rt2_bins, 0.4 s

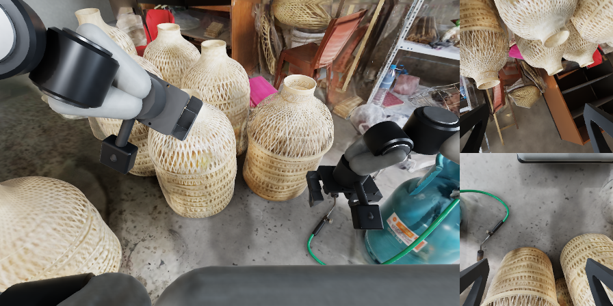R 344 -174 677, -1 4 -100, -1 100 4, 89. L 402 173 903, 78 -1 -63, 30 88 36, 89. Base. Camera 63 61 1127, 70 0 -71, -1 -100 0

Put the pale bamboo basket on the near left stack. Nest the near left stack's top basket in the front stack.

0 128 128 128 128 128 128 2 132 129 123 126 133 130 3 128 128 128
